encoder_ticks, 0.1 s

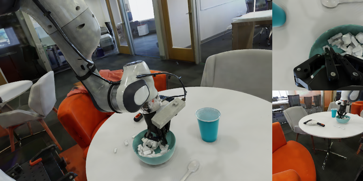R joints -34 41 10 -120 -42 165 -76, 545 -196 47, 10 -11 -99, -99 2 -10, 8. Camera 177 -604 535, 54 74 -40, 73 -65 -22
1664,2518,2162,683,1569,3925,1185,8

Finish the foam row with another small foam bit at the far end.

1645,2494,2183,660,1589,3900,1158,0
